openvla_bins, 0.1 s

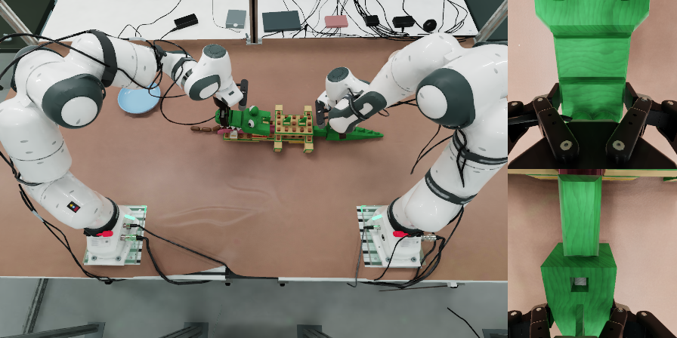R 379 -162 1223, 29 42 86, 5 -90 43, 59. L -111 -213 1181, 3 42 91, -6 91 -42, 75. Camera 1087, -2 -42 -91

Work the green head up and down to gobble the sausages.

128 128 128 128 128 128 54 127 130 133 127 134 125 102
